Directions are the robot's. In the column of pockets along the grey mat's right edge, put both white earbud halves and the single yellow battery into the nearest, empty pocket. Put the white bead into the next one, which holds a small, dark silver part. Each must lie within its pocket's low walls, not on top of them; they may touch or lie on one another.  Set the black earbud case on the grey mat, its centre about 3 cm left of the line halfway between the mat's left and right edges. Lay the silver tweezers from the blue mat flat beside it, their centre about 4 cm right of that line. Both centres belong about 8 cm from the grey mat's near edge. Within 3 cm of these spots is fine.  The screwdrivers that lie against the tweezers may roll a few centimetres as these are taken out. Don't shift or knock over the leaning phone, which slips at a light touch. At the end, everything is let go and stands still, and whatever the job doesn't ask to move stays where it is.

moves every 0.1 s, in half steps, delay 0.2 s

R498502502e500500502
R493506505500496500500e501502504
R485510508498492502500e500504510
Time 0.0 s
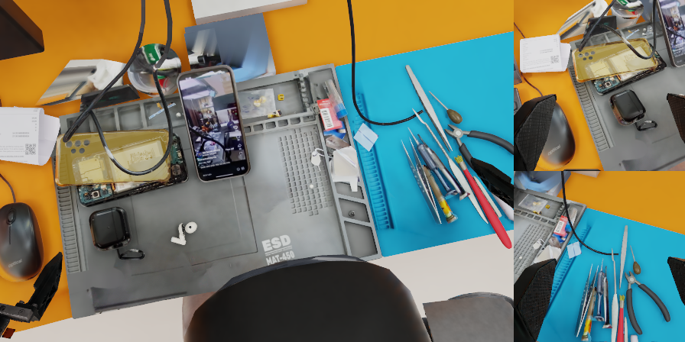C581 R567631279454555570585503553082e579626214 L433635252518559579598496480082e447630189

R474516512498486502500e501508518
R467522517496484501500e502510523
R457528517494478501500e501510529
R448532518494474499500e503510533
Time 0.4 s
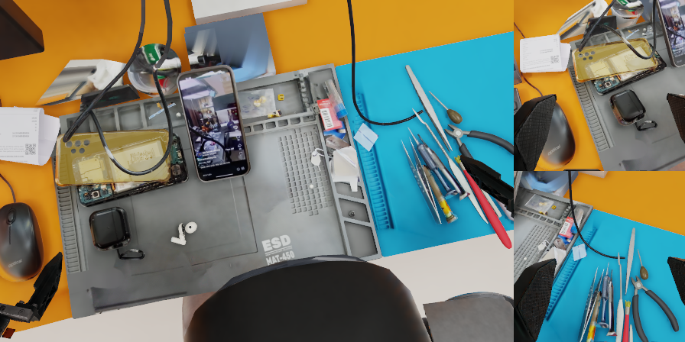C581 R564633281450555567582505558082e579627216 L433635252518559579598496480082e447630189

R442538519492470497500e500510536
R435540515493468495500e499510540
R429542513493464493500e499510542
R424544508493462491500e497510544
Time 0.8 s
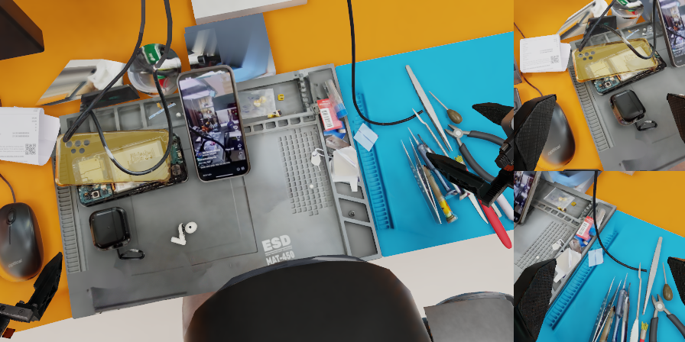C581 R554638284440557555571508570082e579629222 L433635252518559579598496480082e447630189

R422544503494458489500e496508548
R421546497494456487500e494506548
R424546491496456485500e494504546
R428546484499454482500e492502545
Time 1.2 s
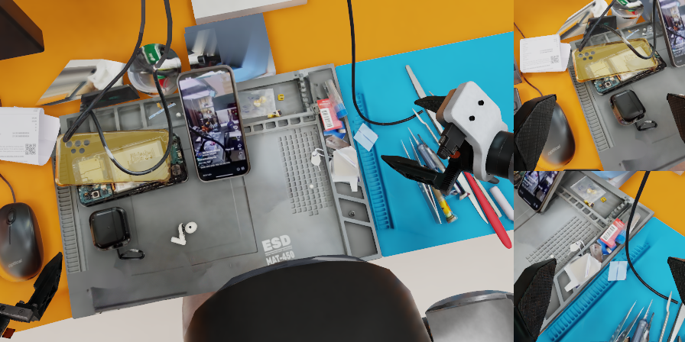C581 R541646286431562538554508584082e579631230 L433635252518559579598496480082e447630189

R433546479499454480500e492500545
R439546476502454478500e490498545
R446546473502456478500e491496543
R454544470504458478500e491496539
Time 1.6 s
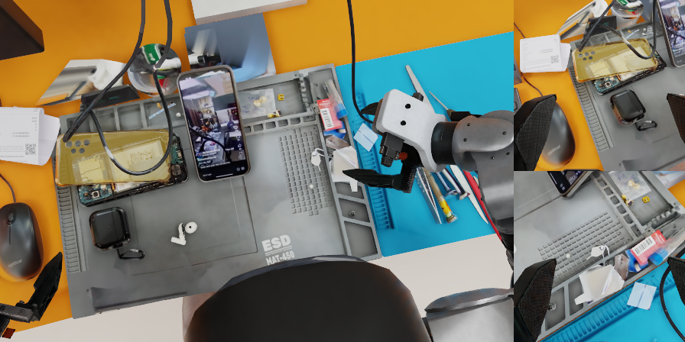C581 R528654283430570518530506595082e578631238 L433635252518559579598496480082e447630189

R463540469504460478500e492494537
R470538471506462479500e490494535
R478536474506464479500e491492531
R484532477505468481500e491492527
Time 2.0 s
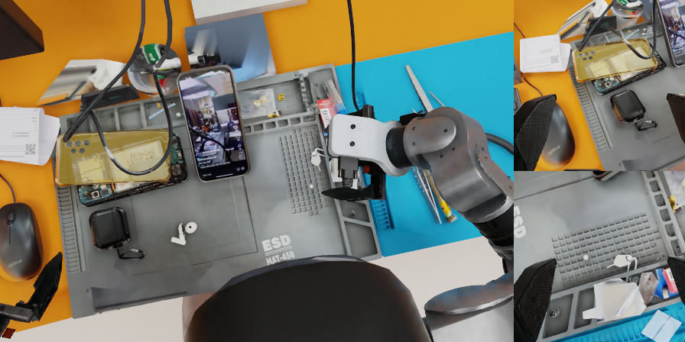C581 R521661278437578501506503600082e576631244 L433635252518559579598496480082e447630189

R491526482507472485500e494492523
R494520485506476487500e495494517
R496512489506482491500e496496513
R494504497505488495500e496496512
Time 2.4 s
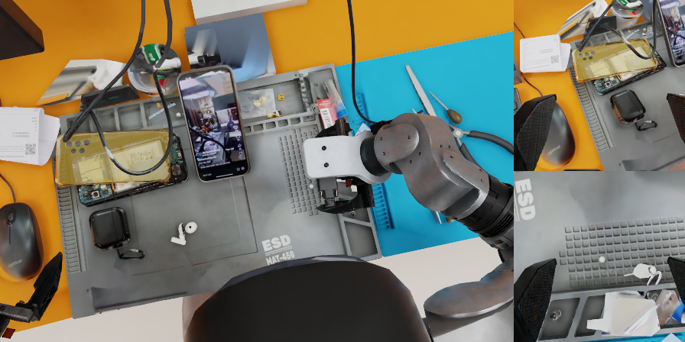C581 R519667274447585492489502599082e575629249 L433635252518559579598496480082e447630189

R496500501504492499500e499498508
R497496504504496501500
R497494506
R497494506
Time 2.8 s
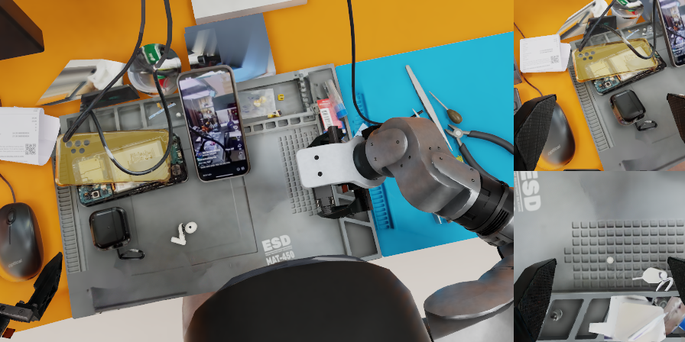C581 R518669272451586490483502599082e575629250 L433635252518559579598496480082e447630189

R497492506
R497494506
R497494506
R497496504
hold
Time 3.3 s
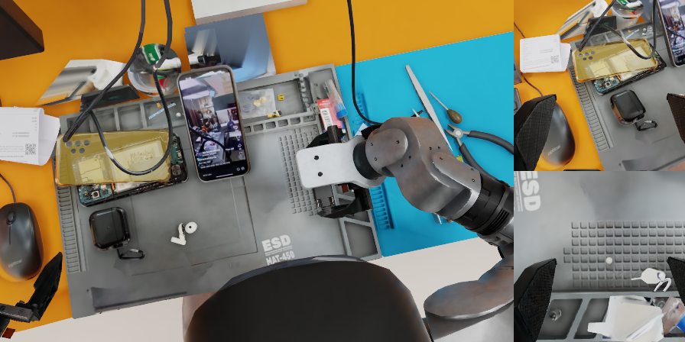C581 R518669272450586490482501598082e575629250 L433635252518559579598496480082e447630189

hold
hold
hold
R500506500500500500460
R500510500500500500460
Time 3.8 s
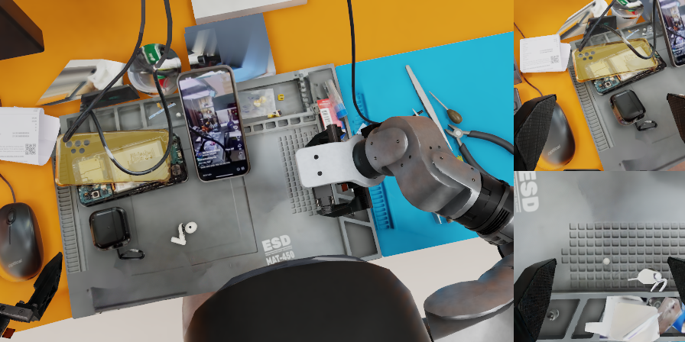C581 R518668273450586491482500598082e575629250 L433635252518559579598496480082e447630189

R500514498500500500460
R499514496498500500470
R499514494498500500483
R499514496498500500494
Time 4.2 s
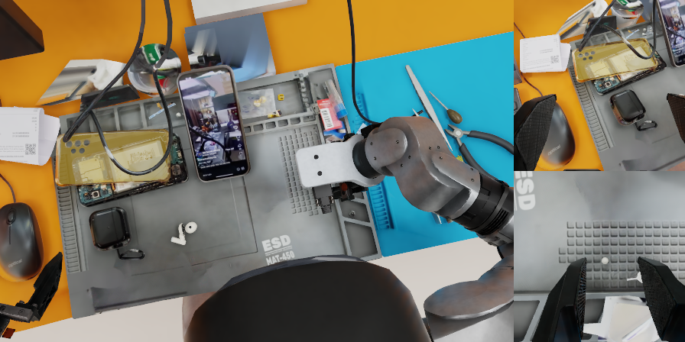C581 R518669273450586491482500598031e574629250 L433635252518559579598496480082e447630189

R501516496
R501516494
R501514494
R499512496
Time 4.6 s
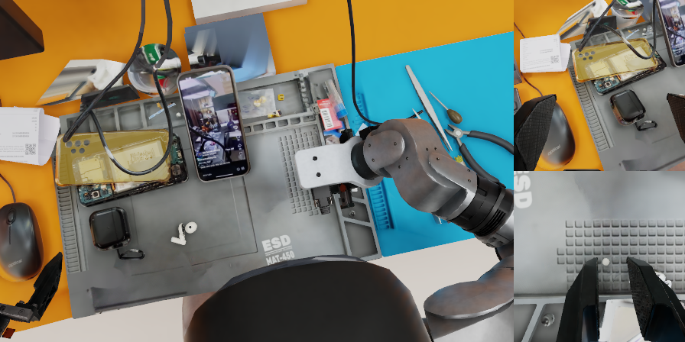C581 R518671273450586491482500598020e574630249 L433635252518559579598496480082e447630189

R499512496
R499514496
R499516496
R499512496
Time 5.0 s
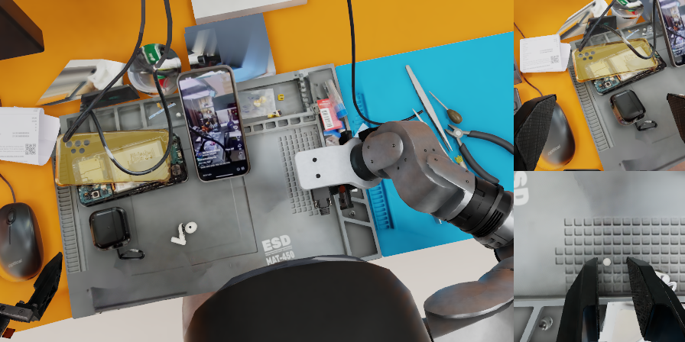C581 R518673273450586491482500598020e574630249 L433635252518559579598496480082e447630189

R499508494
R499506494
R499504494
R499504494
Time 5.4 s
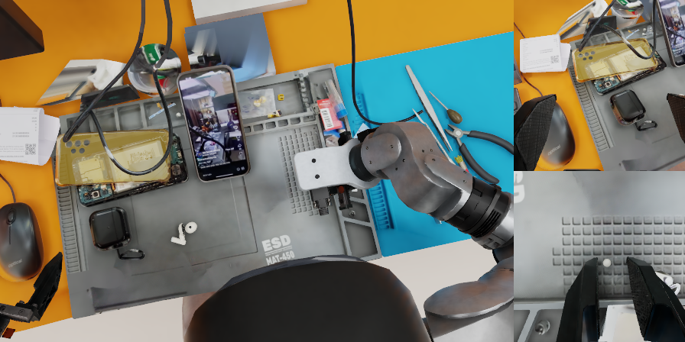C581 R518674273450586491482500598020e574631249 L433635252518559579598496480082e447630189

R501504494
R501504496
hold
hold
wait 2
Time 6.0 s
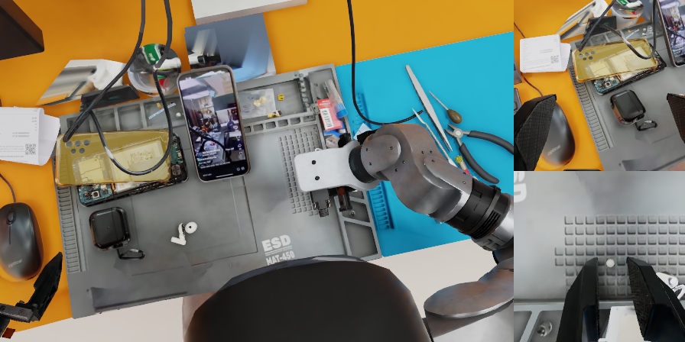C581 R518675272451586491482500598020e574631248 L433635252518559579598496480082e447630189

R500500500500500500481
R500500500500500500481
R500500500500500500493
hold
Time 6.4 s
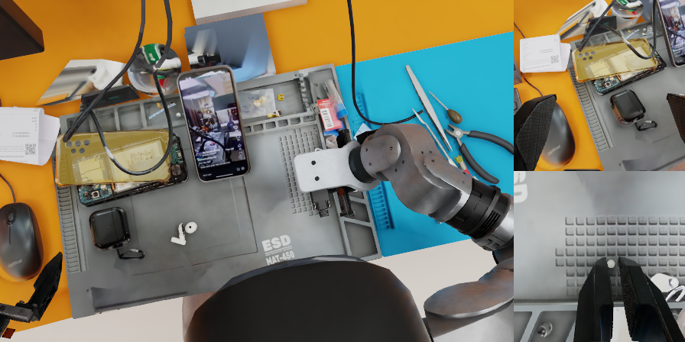C581 R518675272450586491482500598006e574631248 L433635252518559579598496480082e447630189

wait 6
R500488500
R500476500
R500472502
R509474497
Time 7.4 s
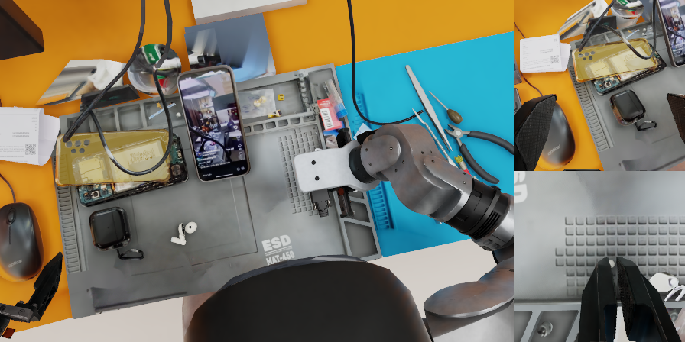C581 R518674272451586491482500598004e574630248 L433635252518559579598496480082e447630189

R517476493
R517480493
R518486491
R522492487
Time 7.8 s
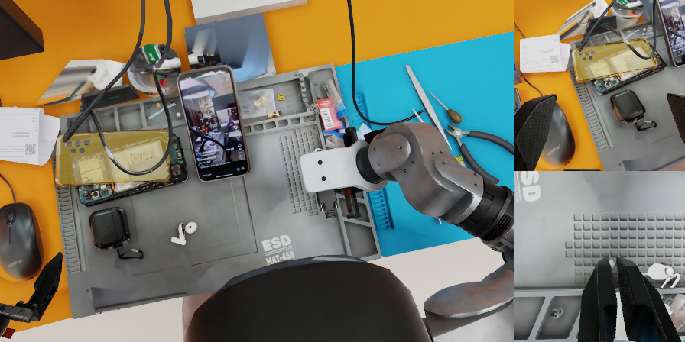C581 R520670271451587491482500598004e576629248 L433635252518559579598496480082e447630189

R527494486
R524492488
R524492490
R524492492
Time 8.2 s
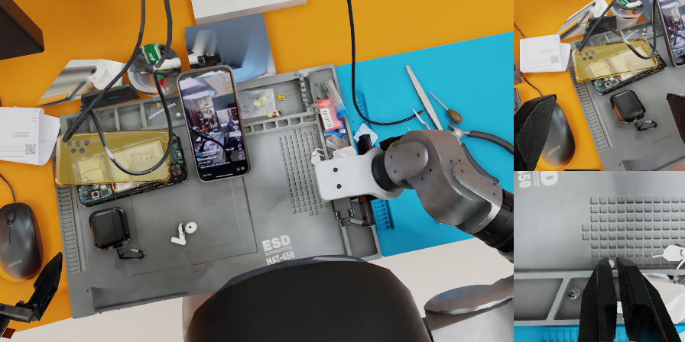C581 R525670268451587490483502598004e579626244 L433635252518559579598496480082e447630189

R521492493
R519494493
R517494493
R515494492
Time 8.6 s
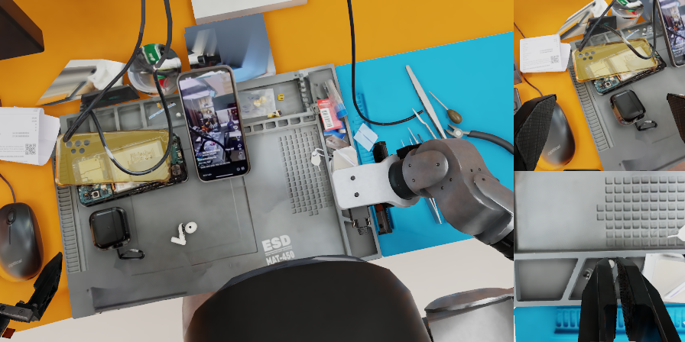C581 R529670266451587490483501598004e583624239 L433635252518559579598496480082e447630189

R515494494
R513494496
R512496498
R511500498
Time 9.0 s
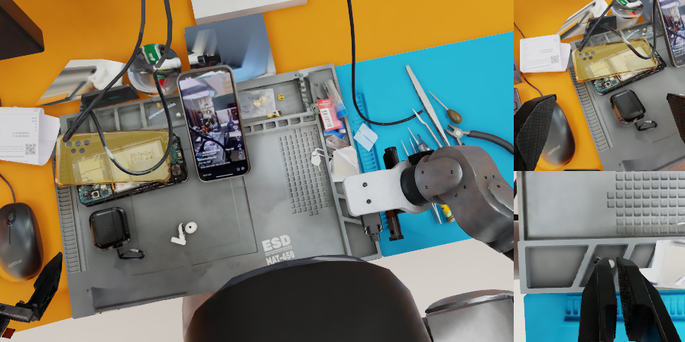C581 R533669264451586490482501598004e584622236 L433635252518559579598496480082e447630189

R511504498
R509504497
R510504500
R511504498
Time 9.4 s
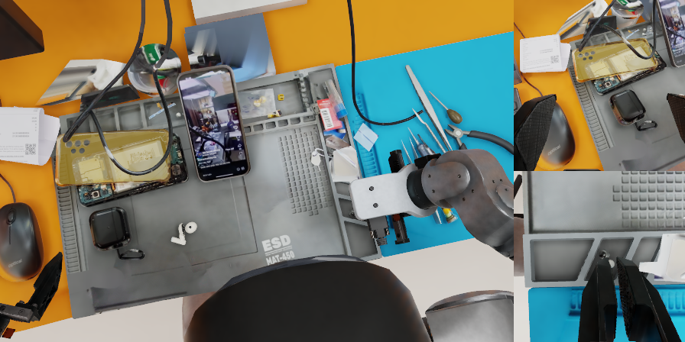C581 R534670263450586491482500598004e585620234 L433635252518559579598496480082e447630189

R511506498
R511506498
R510506500
R508506501
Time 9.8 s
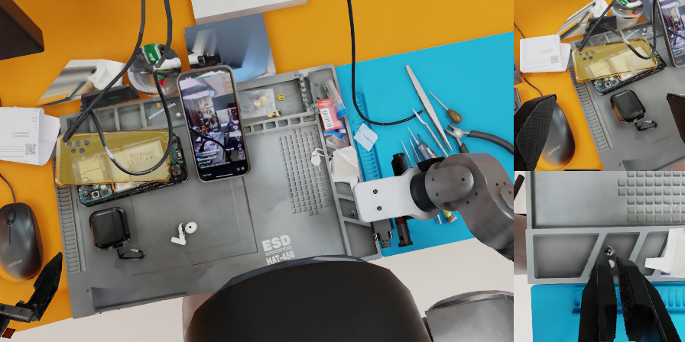C581 R535671262450586490482501598004e585620232 L433635252518559579598496480082e447630189

R506508503
R504510501
R502512498
R500508498
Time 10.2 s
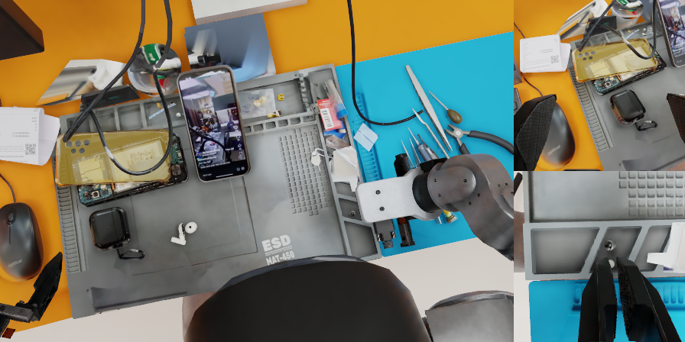C581 R536672263450586491482500598004e585620232 L433635252518559579598496480082e447630189

R500504500
hold
hold
hold
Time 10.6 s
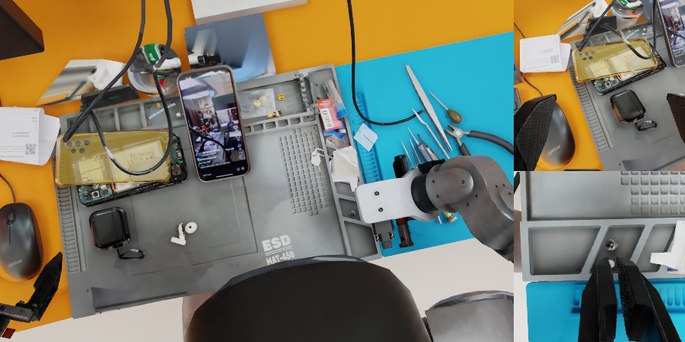C581 R536673262450586491482500598004e585620232 L433635252518559579598496480082e447630189

hold
R500502500500500500514
R500502500500500500508
hold
R500500500
hold
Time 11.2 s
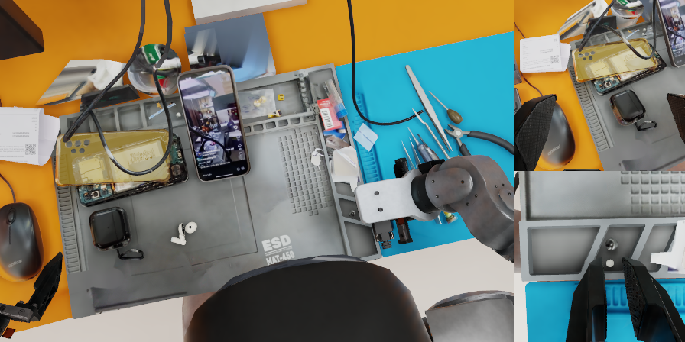C581 R536673262450586491482500598013e585620232 L433635252518559579598496480082e447630189

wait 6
R500488500500500500506
R500476500500500500506
R502472500
R493474507500502498500
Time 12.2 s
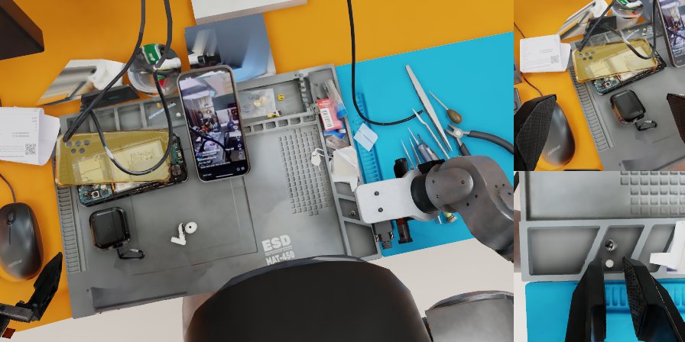C581 R536672263450586491482499598015e585620232 L433635252518559579598496480082e447630189

R486478514499504496500
R486484514499504496500
R486494510497504493500
R484500512497504493500
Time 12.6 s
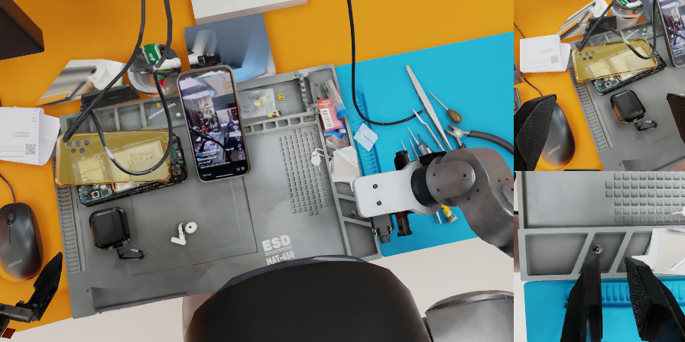C581 R535668265451587494483498599017e585620234 L433635252518559579598496480082e447630189

R481502517497504491500
R481504517495506491500
R481504517498506489500
R481504517497506491500
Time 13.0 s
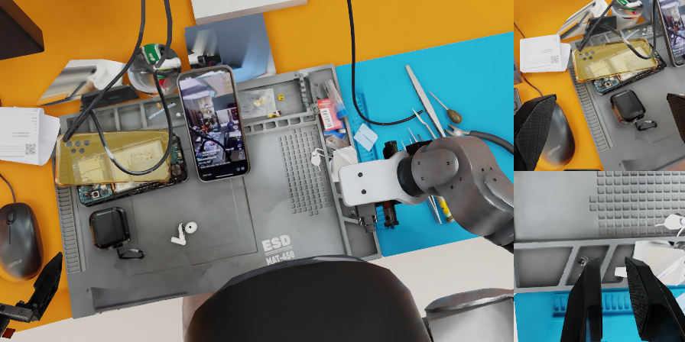C581 R531667268454588494485498599017e583622240 L433635252518559579598496480082e447630189

R490506511497504491500
R490504512497504493500
R487504518497504491500
R482502523499506492500
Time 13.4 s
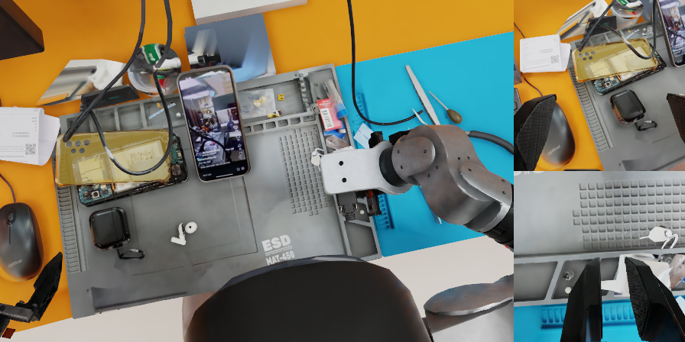C581 R527667271457590495487500599017e580624247 L433635252518559579598496480082e447630189

R484506522500506490500
R484506522500506490500
R484504526500506490500
R491502519499506492500
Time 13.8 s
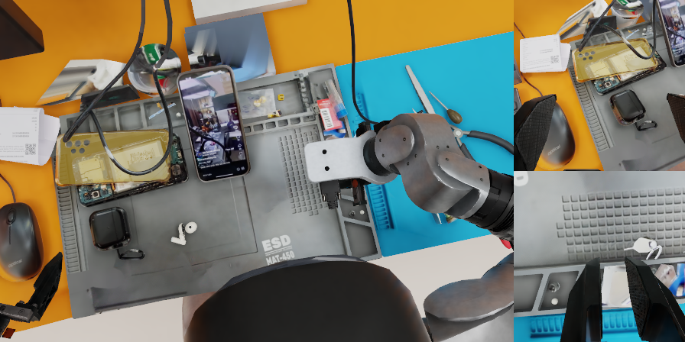C581 R523667275460592495488500599017e576625253 L433635252518559579598496480082e447630189

R491502519499506492500
R486500522501506492500
R479500527501506492500
R481502527501506492500
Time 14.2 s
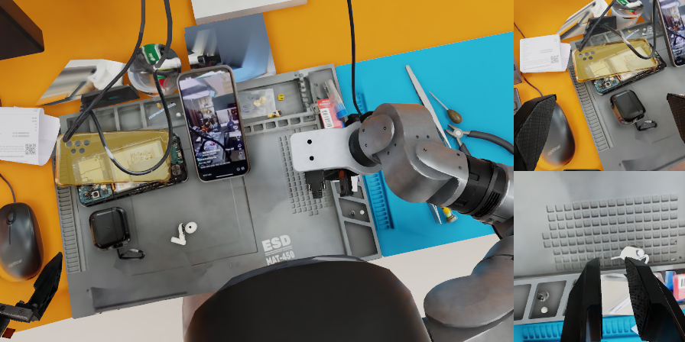C581 R520668278464593496491501600017e571626258 L433635252518559579598496480082e447630189

R481502529502506490500
R481500529502506490500
R488498522501506492500
R494498525501506494500
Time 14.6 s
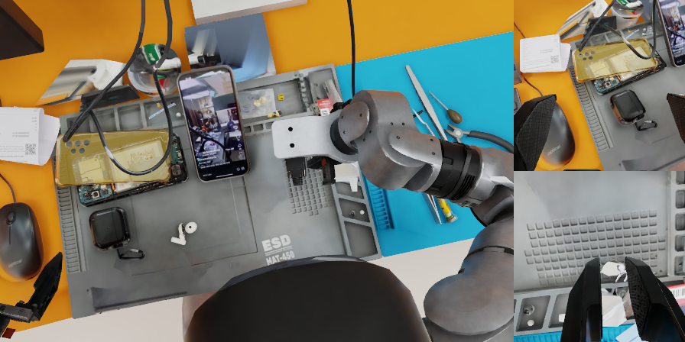C581 R516668282468595497493501600017e566626263 L433635252518559579598496480082e447630189

R493498531
R489496539
R489496539503502496500
R489494539
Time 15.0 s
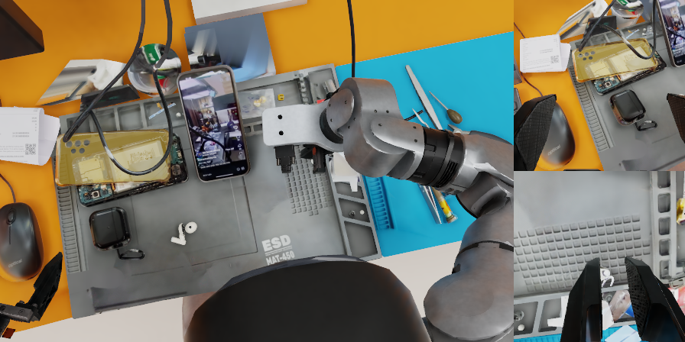C581 R515668286471596497495501600017e562625266 L433635252518559579598496480082e447630189

R488494538503502496500
R488494538
R488494538503502496500
R490494537
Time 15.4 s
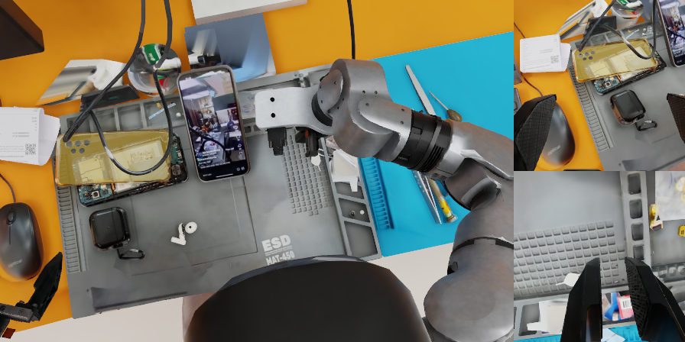C581 R513669291473596498496501600017e558624269 L433635252518559579598496480082e447630189

R489494533502502498500
R491492531502502498500
R489492529
R491490529502502498500
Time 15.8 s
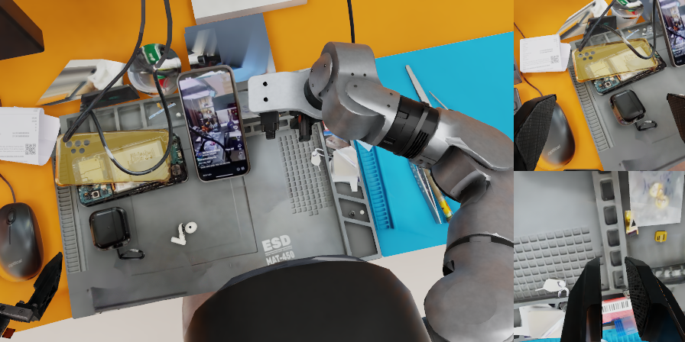C581 R512669296475597498497501600017e555622271 L433635252518559579598496480082e447630189

R490490525
R490490523
R490490521502502498500
R490490521
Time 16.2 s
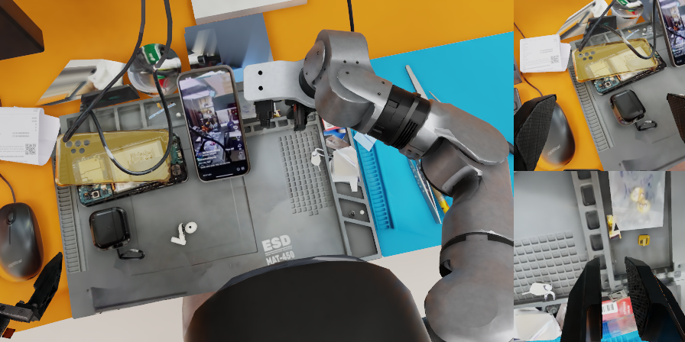C581 R511669300477597499498501600017e552621273 L433635252518559579598496480082e447630189

R492490521
R493490519
R493488519
R491490519e490482511
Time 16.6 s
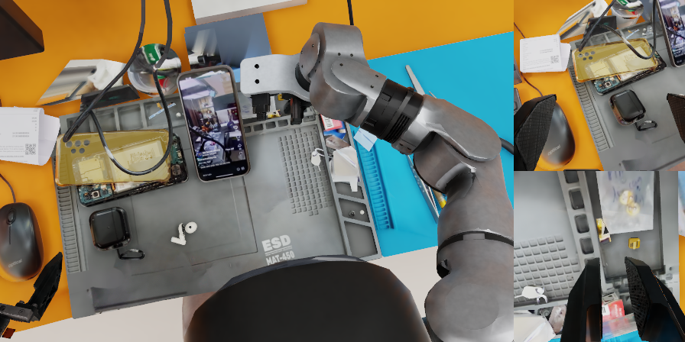C581 R510670302478597498499501600017e550621273 L433635252518559579598496480082e447630189

R491490517e490482511
R491494517
R493494517
R491494519
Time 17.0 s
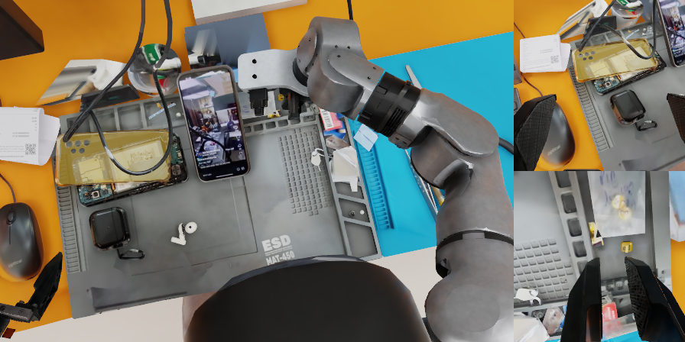C581 R509670303478597498499502600017e549619274 L433635252518559579598496480082e447630189

R489492518
R491492519
R493490517
R494490513
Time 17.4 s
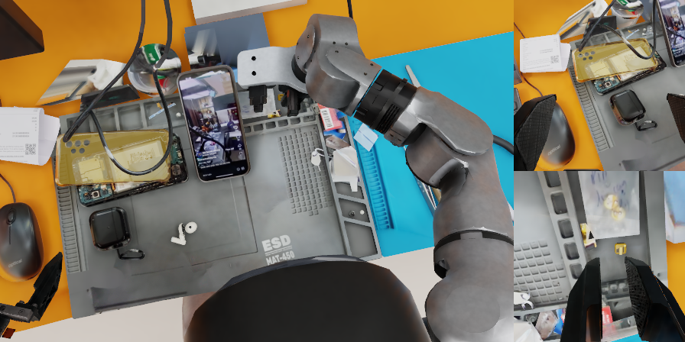C581 R509671305478598498499502600017e547619274 L433635252518559579598496480082e447630189

R492488511
R492486511
R492486511
R492486511
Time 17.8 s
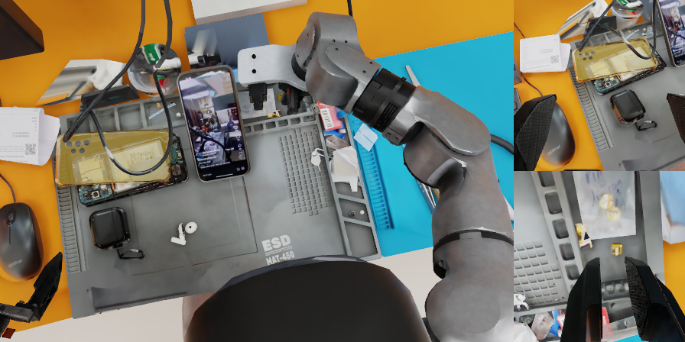C581 R509671306478598498499502600017e547619275 L433635252518559579598496480082e447630189

R495490507
R496496501
R498498502
hold
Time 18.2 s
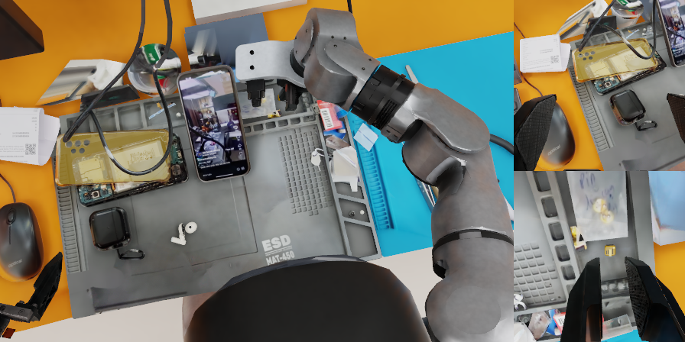C581 R508670307478597500499500600017e546618275 L433635252518559579598496480082e447630189

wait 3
R498502500
R498506500
R498510502
R500512502
R500514500
R500514498
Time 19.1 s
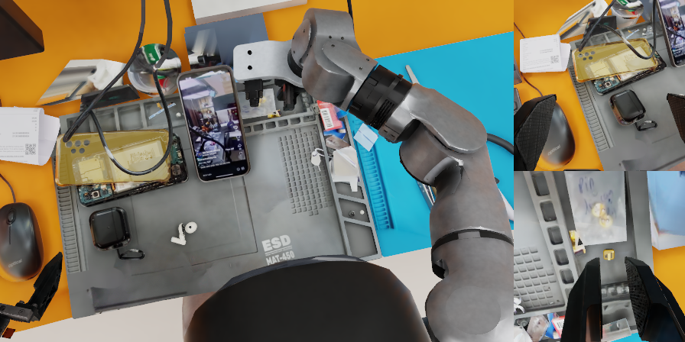C581 R508671307477597500499500600017e546619275 L433635252518559579598496480082e447630189

R500512498
R502512498
R504514499
R502514498
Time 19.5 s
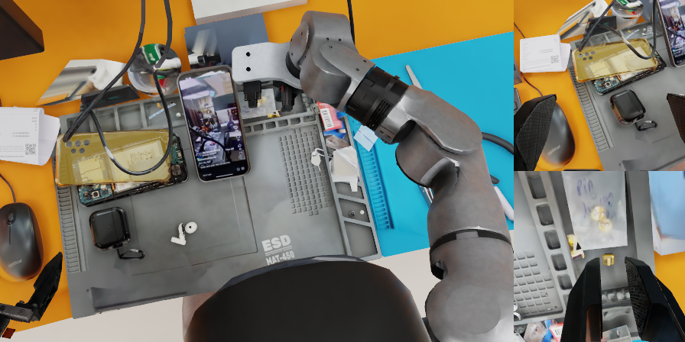C581 R507672307477597500499500600017e545619275 L433635252518559579598496480082e447630189

R502514498
R502512498
R504508499
R502506498
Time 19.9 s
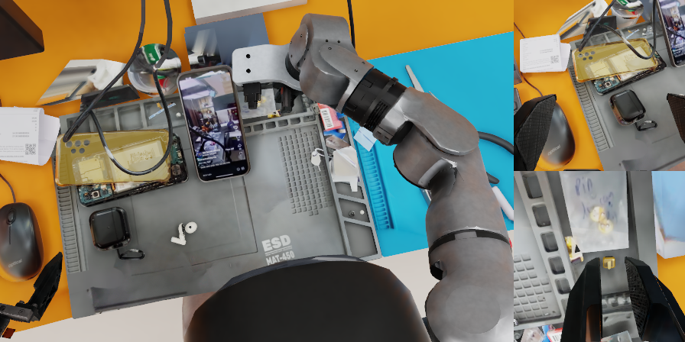C581 R507674307477597500499500600017e544620274 L433635252518559579598496480082e447630189

R502504498
R502504498
R503504496
R502504498
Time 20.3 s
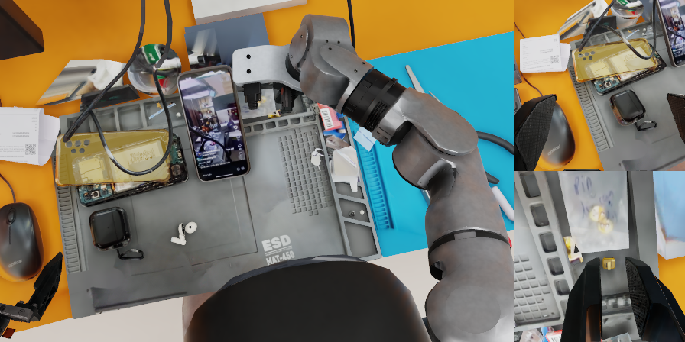C581 R507674307477597500499500600017e544620274 L433635252518559579598496480082e447630189

hold
hold
hold
R500500500500500498488
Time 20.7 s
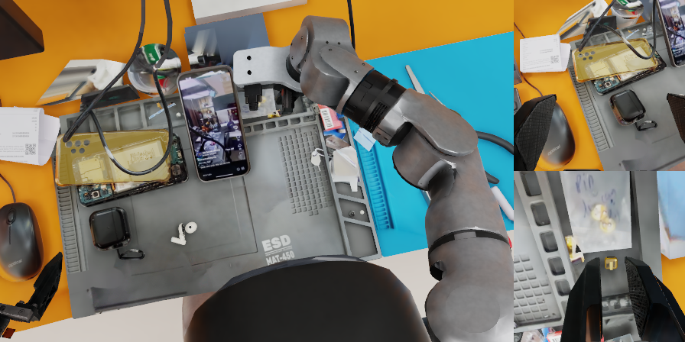C581 R507675307477597499499500600017e544620274 L433635252518559579598496480082e447630189

R500500500500500498488
hold
hold
hold
